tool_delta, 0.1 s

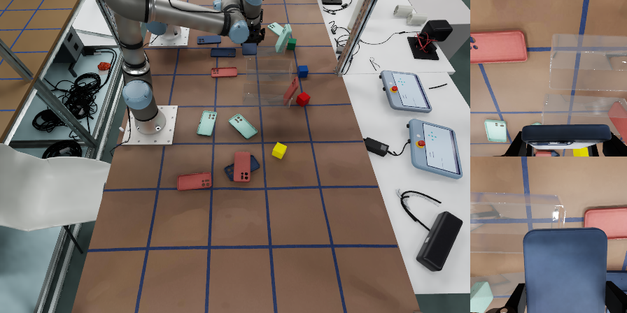R 61 798 1118, -1 94 34, -100 0 -2, 75. L 60 772 1177, 1 82 -58, 100 -1 1, 73. Camera 1006, -1 87 50, 100 1 0

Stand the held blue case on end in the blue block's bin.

R505501469500501499513 L522510491504504505477
